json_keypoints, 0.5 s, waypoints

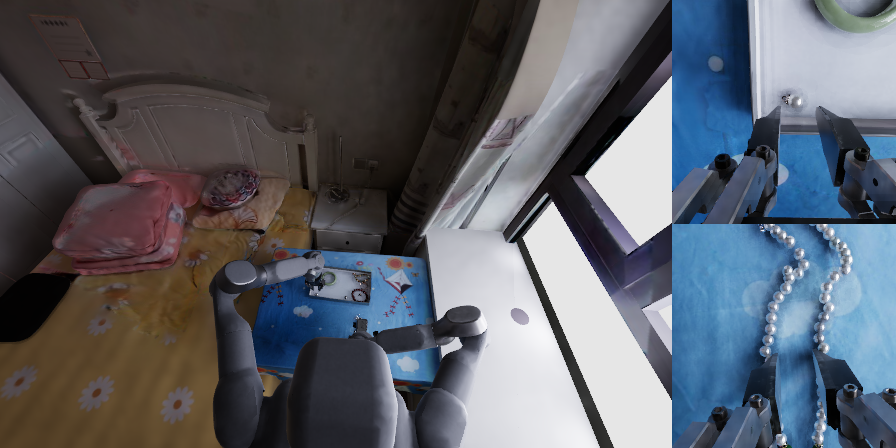R 362 -72 12, 35 0 -94, 1 -100 0, 25. L 566 139 58, 11 0 -99, -5 -100 0, 25. Camera -42 10 1292, 64 4 -76, 9 -100 2
{"right": {"points": [319.9, -72.0, 124.7, 361.7, -49.1, 12.3, 362.1, -94.6, 12.3]}, "left": {"points": [553.3, 139.5, 177.5, 565.3, 116.3, 58.2, 567.4, 161.6, 58.2]}}

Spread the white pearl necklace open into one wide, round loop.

{"right": {"points": [319.9, -74.1, 121.5, 361.1, -20.2, 8.8, 361.9, -128.2, 9.1]}, "left": {"points": [553.6, 139.3, 177.5, 565.5, 115.5, 58.3, 567.6, 161.9, 58.2]}}
